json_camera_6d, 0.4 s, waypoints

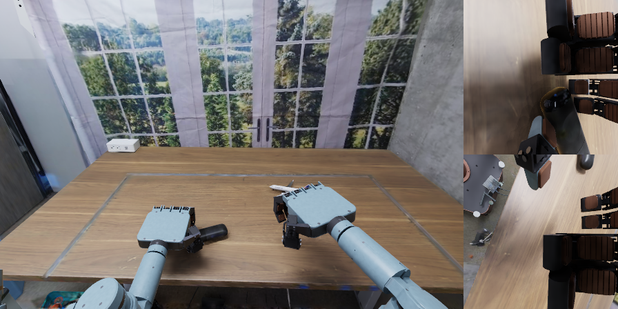R 143 186 535, 0 87 49, -10 49 -87, 64, tips -74 -67 113, -88 -141 119, -66 -155 116, -14 -82 61, 5 -92 53. L -123 238 628, 8 83 56, -33 -51 80, 39, tips -72 76 106, -79 132 114, -52 132 110, -12 82 61, 8 92 53. Base. Camera 526, 0 -88 -47
{"right": {"position": [0.143, 0.186, 0.535], "rotation": [0.995, 0.050, -0.091, -0.103, 0.486, -0.868], "gripper": 0.064, "thumb": [-0.074, -0.067, 0.113], "index": [-0.088, -0.141, 0.119], "middle": [-0.066, -0.155, 0.116], "ring": [-0.014, -0.082, 0.061], "little": [0.005, -0.092, 0.053]}, "left": {"position": [-0.123, 0.238, 0.628], "rotation": [-0.940, 0.248, -0.235, -0.333, -0.506, 0.796], "gripper": 0.039, "thumb": [-0.072, 0.076, 0.106], "index": [-0.079, 0.132, 0.114], "middle": [-0.052, 0.132, 0.110], "ring": [-0.012, 0.082, 0.061], "little": [0.008, 0.092, 0.053]}, "base": [0.000, 0.000, 0.000]}

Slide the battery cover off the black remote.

{"right": {"position": [0.062, 0.201, 0.570], "rotation": [0.988, 0.101, -0.119, -0.155, 0.552, -0.819], "gripper": 0.065, "thumb": [-0.074, -0.068, 0.113], "index": [-0.088, -0.141, 0.119], "middle": [-0.066, -0.155, 0.116], "ring": [-0.014, -0.082, 0.062], "little": [0.005, -0.092, 0.053]}, "left": {"position": [-0.098, 0.243, 0.622], "rotation": [-0.994, 0.107, 0.032, -0.030, -0.536, 0.843], "gripper": 0.004, "thumb": [-0.072, 0.076, 0.106], "index": [-0.079, 0.132, 0.114], "middle": [-0.052, 0.132, 0.110], "ring": [-0.012, 0.082, 0.061], "little": [0.008, 0.092, 0.053]}, "base": [0.000, 0.000, 0.000]}
